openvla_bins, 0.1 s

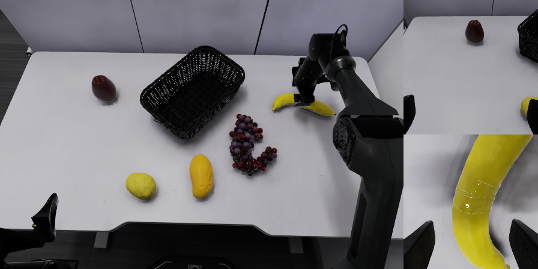R 290 -122 791, 5 36 93, -6 93 -36, 64. L -315 117 457, -2 -55 84, 100 4 5, 100. Camera 693, 0 -47 -88

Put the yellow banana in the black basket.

128 130 131 128 128 128 162 128 128 128 128 128 128 255
